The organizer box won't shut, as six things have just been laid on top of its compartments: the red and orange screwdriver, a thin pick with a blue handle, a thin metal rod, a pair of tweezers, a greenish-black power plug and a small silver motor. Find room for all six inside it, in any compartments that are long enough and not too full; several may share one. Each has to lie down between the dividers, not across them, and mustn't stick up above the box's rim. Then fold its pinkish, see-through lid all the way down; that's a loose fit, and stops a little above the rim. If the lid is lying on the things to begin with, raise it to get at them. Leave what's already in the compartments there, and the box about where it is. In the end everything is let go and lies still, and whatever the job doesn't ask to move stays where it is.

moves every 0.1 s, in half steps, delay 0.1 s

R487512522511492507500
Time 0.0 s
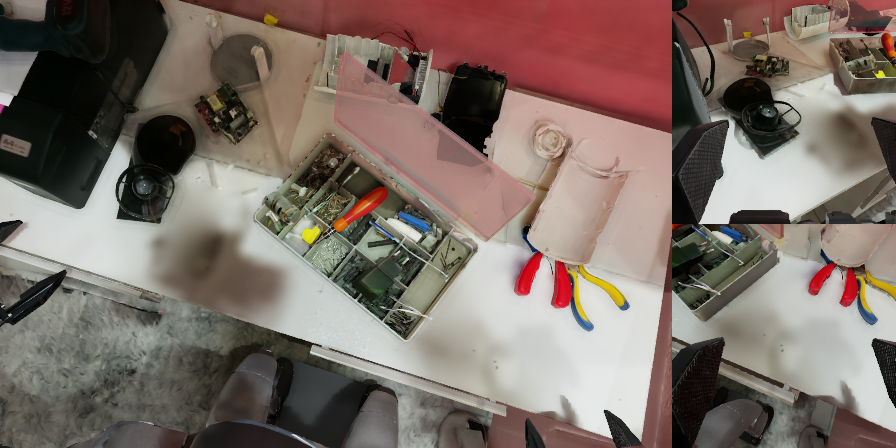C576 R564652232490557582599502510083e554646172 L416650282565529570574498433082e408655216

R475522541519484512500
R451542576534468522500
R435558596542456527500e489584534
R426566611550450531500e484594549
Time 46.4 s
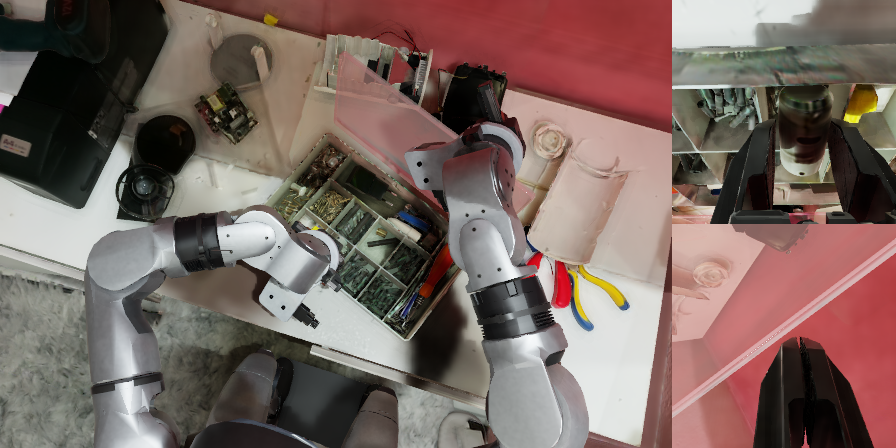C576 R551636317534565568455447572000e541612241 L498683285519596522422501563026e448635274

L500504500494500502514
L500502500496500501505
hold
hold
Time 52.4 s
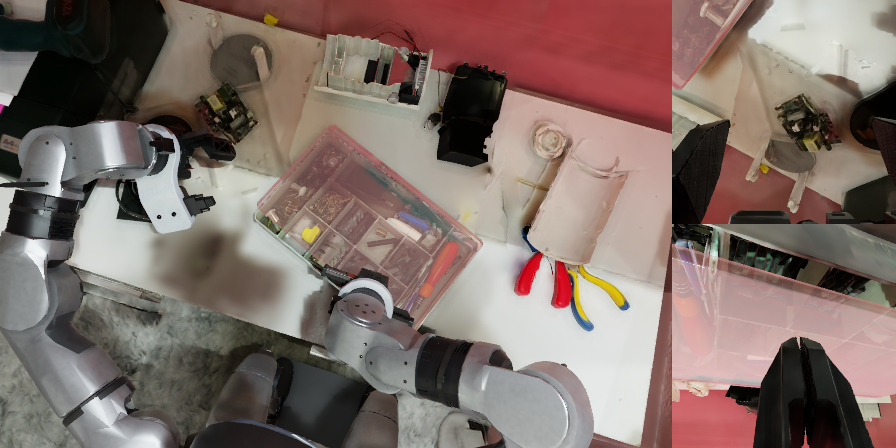C576 R516674280516588545405501531000e543614241 L458664312531590530407535490081e428629265

hold
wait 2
R500478496500500500514
R499454492500500500513
R523446475497520503533
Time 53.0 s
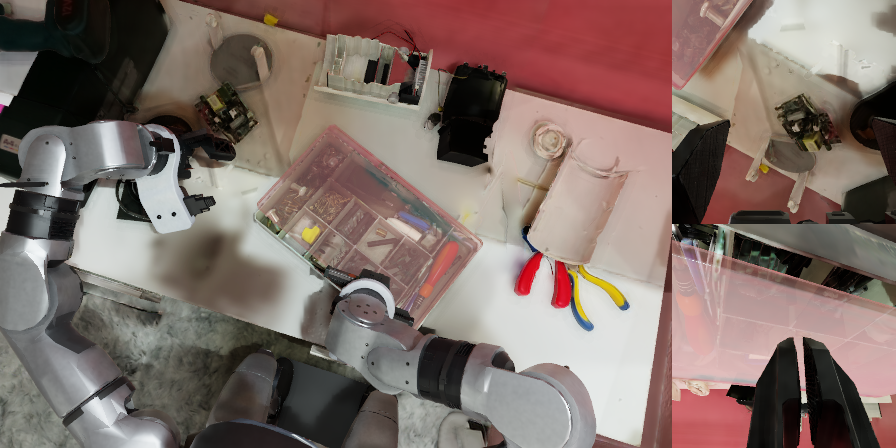C576 R516672280516588545405501531008e544613240 L458664312531590530407535490081e428629265

R545452460493538505525
R568460447491552505537
R574464445489556506526
R567472450489550506529
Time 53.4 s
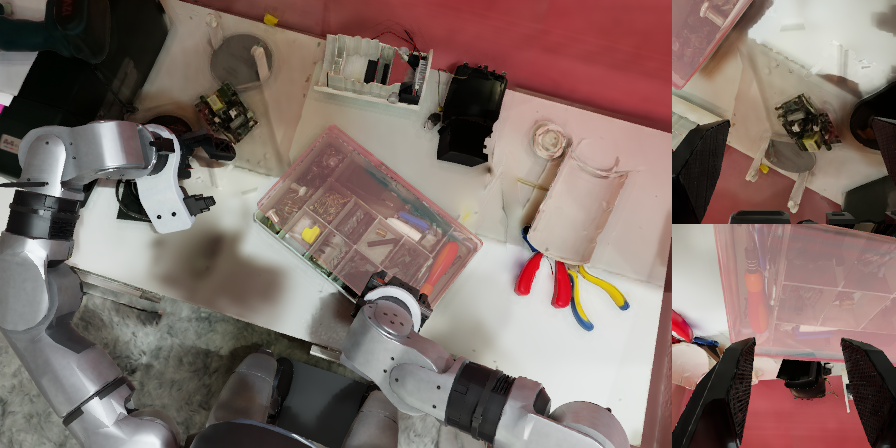C576 R526663274524589539415501552053e549609231 L458664312531590530407535490081e428629265

R556478456491542505517
R539486466493530505515
R527490475494522502508
R514496486496512501500
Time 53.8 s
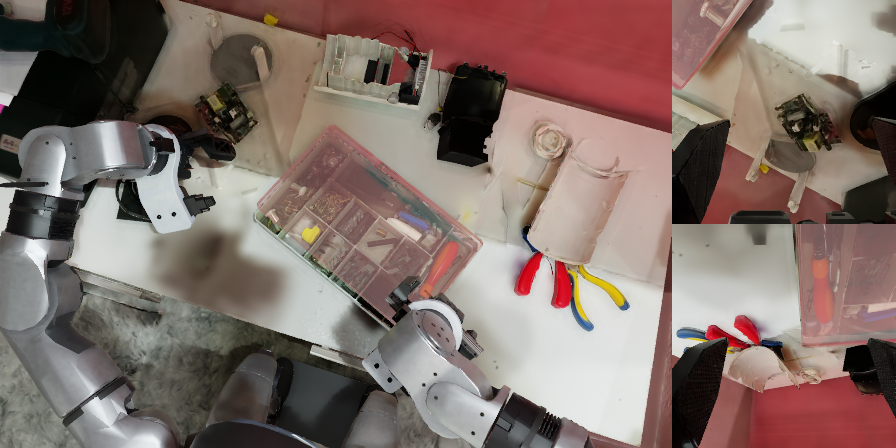C576 R537659267530591529430500571080e554609223 L458664312531590530407535490081e428629265

R506498493
hold
hold
hold
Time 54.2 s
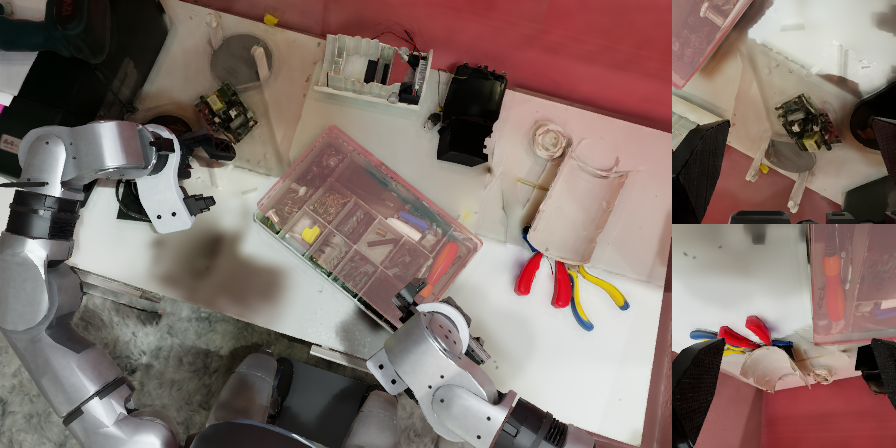C576 R538659266531591527433501574082e554609222 L458664312531590530407535490081e428629265

hold
hold
hold
hold
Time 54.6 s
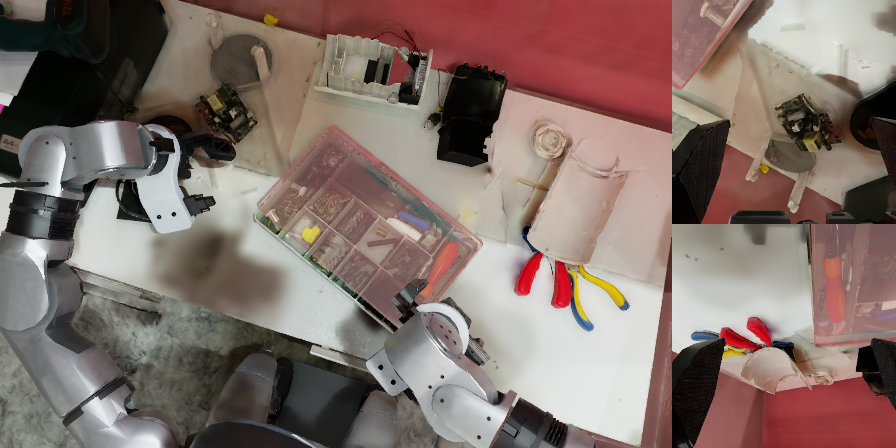C576 R538659265531591527433501574082e554609222 L458664312531590530407535490081e428629265

hold
hold
hold
hold
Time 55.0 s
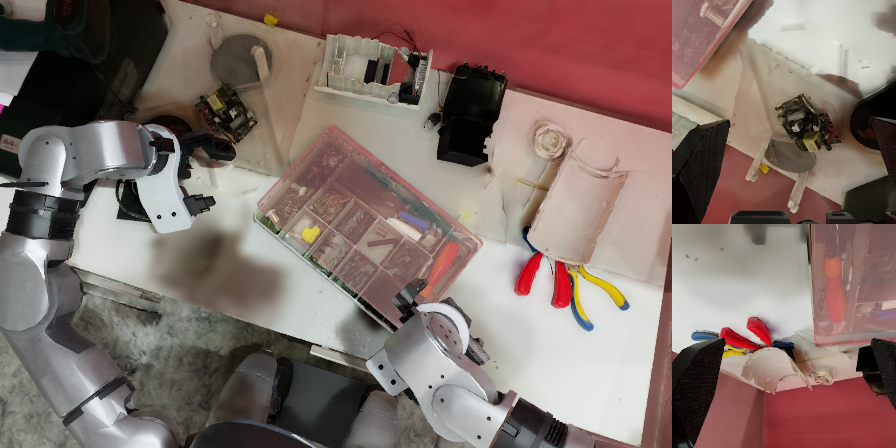C576 R538659266531591527433501574082e554609222 L458664312531590530407535490081e428629265

hold
hold
hold
hold
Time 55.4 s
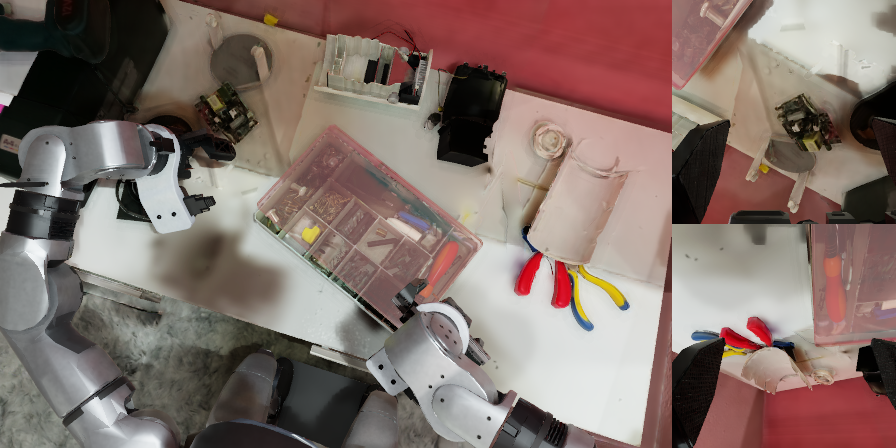C576 R538659266531591527433501574082e554609222 L458664312531590530407535490081e428629265

hold
hold
hold
hold
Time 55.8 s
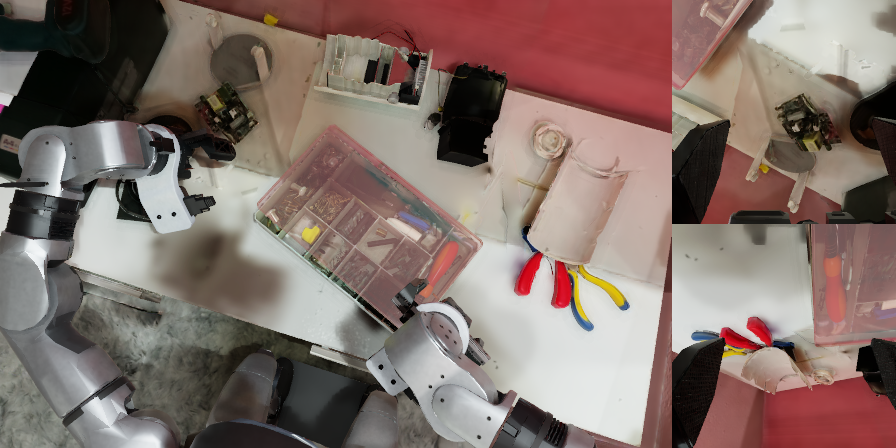C576 R538659266531591527433501574082e554609222 L458664312531590530407535490081e428629265

done
